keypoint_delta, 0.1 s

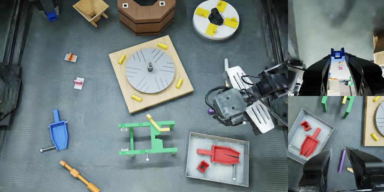R 181 593 158, -44 89 -13, -39 -6 92, 29. L -297 655 505, 13 91 -40, 95 0 31, 27. Camera 722, 0 94 33, 100 0 0

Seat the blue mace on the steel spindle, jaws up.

R509487525484495504493495517 L512455492473504503523505521
